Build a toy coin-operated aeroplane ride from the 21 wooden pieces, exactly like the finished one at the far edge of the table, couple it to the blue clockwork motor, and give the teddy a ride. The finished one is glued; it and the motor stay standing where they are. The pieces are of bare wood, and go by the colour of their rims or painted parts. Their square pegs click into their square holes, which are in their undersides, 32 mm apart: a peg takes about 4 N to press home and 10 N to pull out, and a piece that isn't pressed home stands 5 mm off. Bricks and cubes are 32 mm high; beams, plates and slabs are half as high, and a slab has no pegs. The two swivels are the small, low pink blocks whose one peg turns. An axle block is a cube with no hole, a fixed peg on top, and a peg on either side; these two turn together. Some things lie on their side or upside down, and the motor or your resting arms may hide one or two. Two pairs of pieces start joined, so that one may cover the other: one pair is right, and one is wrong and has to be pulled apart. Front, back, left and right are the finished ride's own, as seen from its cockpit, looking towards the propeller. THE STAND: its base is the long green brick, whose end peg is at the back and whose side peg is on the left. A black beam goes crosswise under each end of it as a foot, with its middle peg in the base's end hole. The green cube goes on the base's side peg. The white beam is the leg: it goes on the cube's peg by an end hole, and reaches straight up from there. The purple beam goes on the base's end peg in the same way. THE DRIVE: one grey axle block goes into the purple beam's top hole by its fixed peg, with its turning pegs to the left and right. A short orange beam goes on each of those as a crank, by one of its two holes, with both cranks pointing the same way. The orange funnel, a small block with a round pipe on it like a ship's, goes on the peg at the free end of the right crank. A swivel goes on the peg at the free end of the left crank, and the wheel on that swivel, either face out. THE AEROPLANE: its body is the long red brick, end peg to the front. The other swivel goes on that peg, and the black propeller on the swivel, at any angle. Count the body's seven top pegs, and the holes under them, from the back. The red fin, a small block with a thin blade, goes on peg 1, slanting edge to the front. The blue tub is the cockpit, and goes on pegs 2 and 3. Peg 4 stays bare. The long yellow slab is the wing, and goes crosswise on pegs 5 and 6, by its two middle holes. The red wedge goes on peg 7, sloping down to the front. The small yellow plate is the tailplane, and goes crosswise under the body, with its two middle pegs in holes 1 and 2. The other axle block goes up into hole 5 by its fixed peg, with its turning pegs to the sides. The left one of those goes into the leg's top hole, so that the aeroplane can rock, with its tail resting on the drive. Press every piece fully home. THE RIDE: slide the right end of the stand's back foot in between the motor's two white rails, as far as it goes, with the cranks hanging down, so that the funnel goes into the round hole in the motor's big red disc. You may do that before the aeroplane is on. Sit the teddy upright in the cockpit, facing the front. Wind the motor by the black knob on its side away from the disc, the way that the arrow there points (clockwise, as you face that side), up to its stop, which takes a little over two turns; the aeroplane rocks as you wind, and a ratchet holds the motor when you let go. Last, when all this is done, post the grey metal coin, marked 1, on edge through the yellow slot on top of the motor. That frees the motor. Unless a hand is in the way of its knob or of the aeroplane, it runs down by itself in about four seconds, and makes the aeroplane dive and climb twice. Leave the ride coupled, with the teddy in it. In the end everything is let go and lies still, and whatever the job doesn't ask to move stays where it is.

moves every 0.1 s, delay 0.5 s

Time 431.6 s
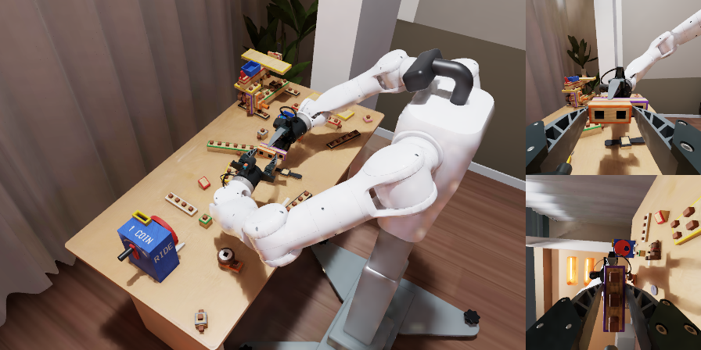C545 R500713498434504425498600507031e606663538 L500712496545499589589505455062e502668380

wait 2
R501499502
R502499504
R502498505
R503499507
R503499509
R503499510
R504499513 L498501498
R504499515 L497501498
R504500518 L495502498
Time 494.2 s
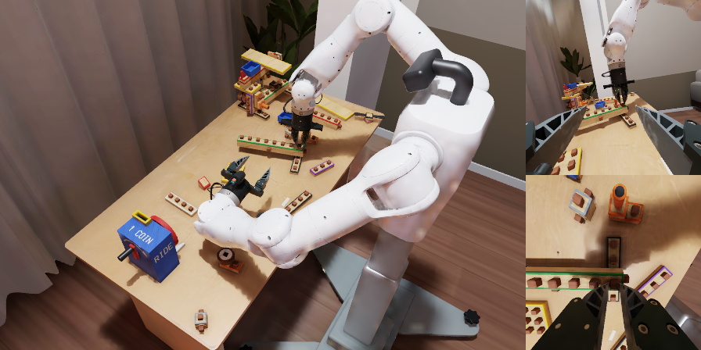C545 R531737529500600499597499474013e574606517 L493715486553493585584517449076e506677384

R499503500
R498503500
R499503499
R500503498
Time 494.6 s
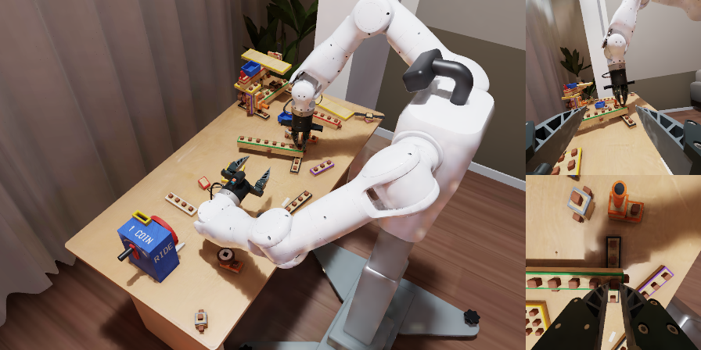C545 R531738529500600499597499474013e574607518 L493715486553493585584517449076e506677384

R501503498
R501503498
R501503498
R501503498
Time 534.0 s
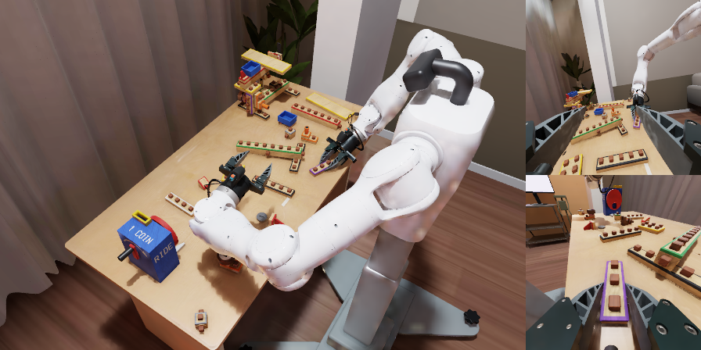C545 R551752515428549452445500583031e631648544 L494698474553493585584517449077e506667365

R480472523500530502490
R478477525500530501490
R476485526500529501490
R475491525499528501490
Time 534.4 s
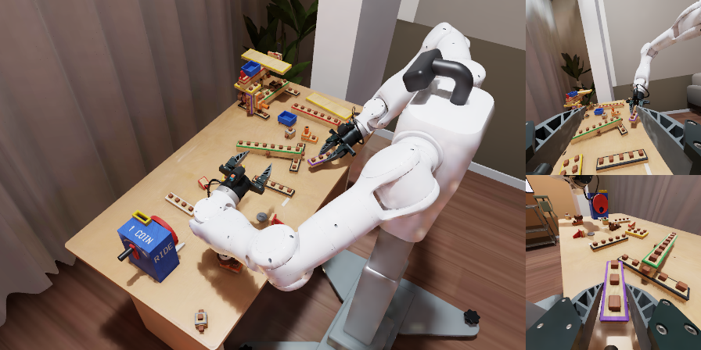C545 R549742519421551466461500592031e642642542 L494698474553493585584517449077e506667365

R474497522499527501490e465512510
R474500522500527500490e459517508
R476508518499525500490
R477512517499524501490
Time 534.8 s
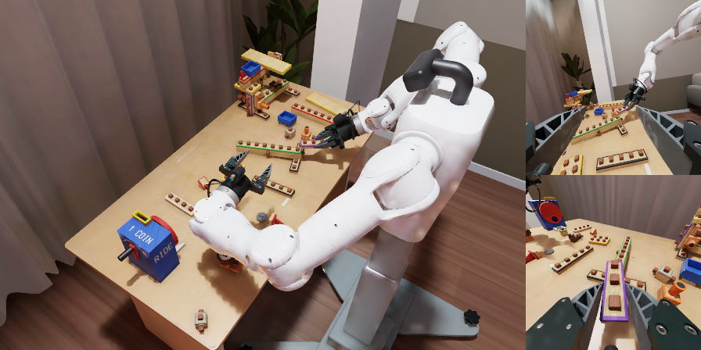C545 R542733531414550505505499600031e648642540 L494698474553493585584517449077e506667365

R482515511500519501490
R486515505500514500490
R494510501499508499490
R496503498
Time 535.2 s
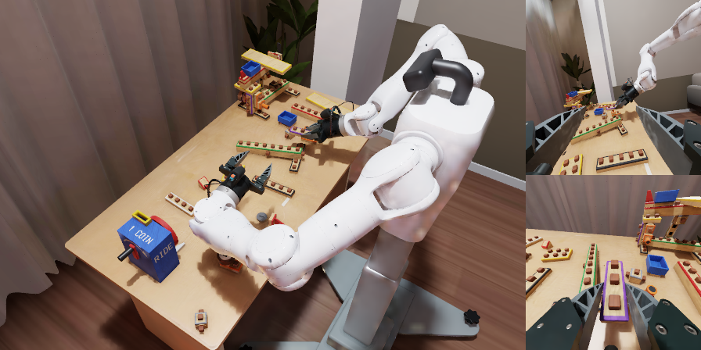C545 R533732544423550541546499589031e635646544 L494698474553493585584517449077e506667365

hold
hold
hold
hold
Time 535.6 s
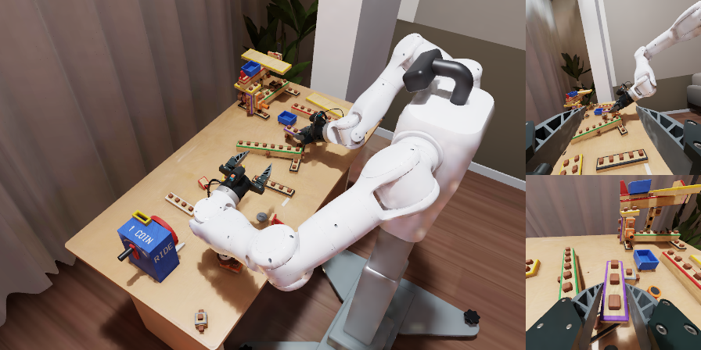C545 R528737550436550558567499574031e620652544 L494698474553493585584517449077e506667365

R494500514
R489501528
R486500537
R486499539
R486500538502500501490
R485499537
R491502522
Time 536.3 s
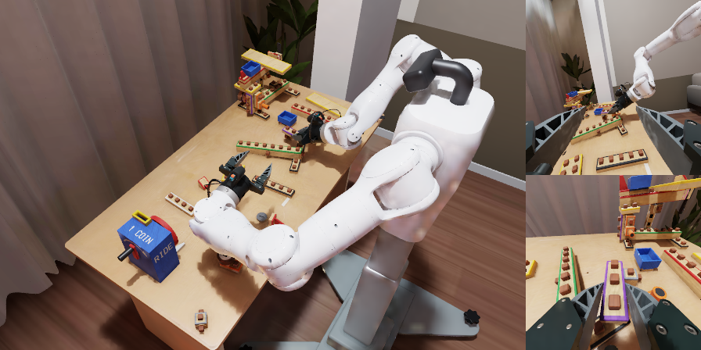C545 R526739552437551559568500573030e618653544 L494698474553493585584517449077e506667365

R497504508e501507499
R499505498e502506499
R501503498
hold
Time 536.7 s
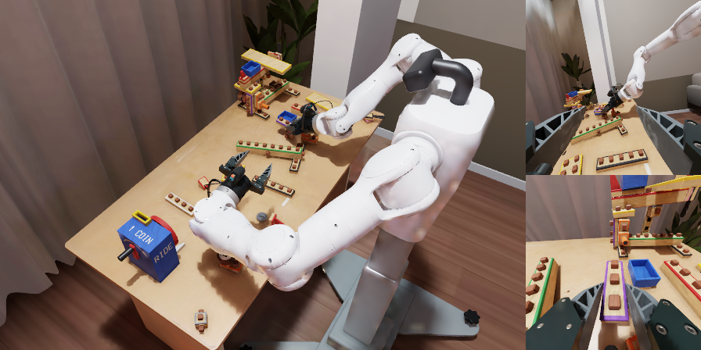C545 R521739565437550559568500573030e618652544 L494698474553493585584517449077e506667365

hold
hold
hold
R500501500
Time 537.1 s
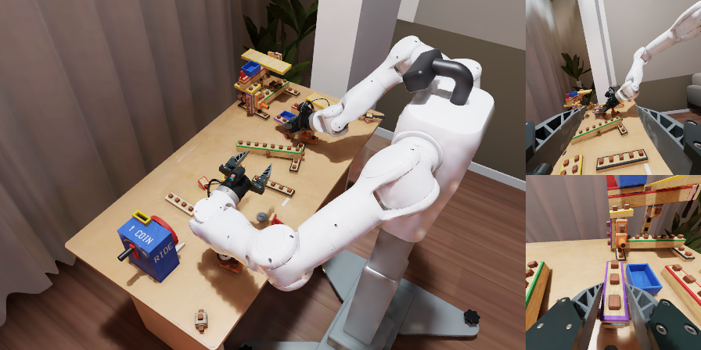C545 R519740570437549560568499573030e617654543 L494698474553493585584517449077e506667365

hold
R500502500
R500503500
R500503500
R499503500
R499503500
R499503500
R499504500
R499503500
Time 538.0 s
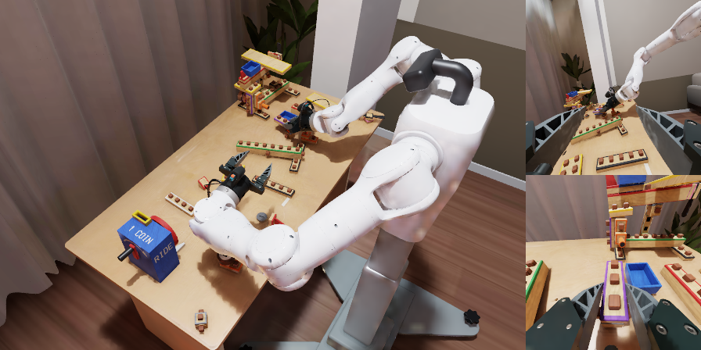C545 R519741571437549560568499573030e617654543 L494698474553493585584517449077e506667365

hold
hold
hold
R500502500
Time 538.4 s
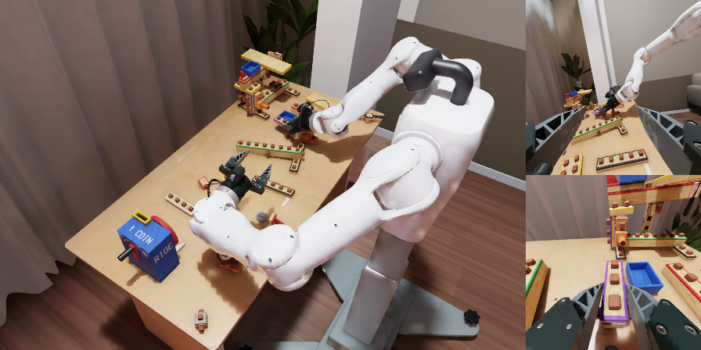C545 R519742571437549560568499573030e616655543 L494698474553493585584517449077e506667365

R500503500
R501504500
R501506499
R502507499
R502507499
